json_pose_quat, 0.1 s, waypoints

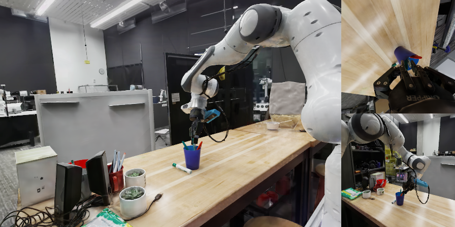R 554 -91 114, -23 45 -86, -82 38 42, 27. Camera -26 547 358, 76 -64 -12, -65 -76 -4
{"arm": {"position": [0.554, -0.091, 0.114], "rotation": [0.014, -0.492, 0.831, 0.261], "gripper": 0.027}}

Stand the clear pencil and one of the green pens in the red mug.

{"arm": {"position": [0.552, -0.090, 0.116], "rotation": [0.012, -0.487, 0.835, 0.257], "gripper": 0.000}}
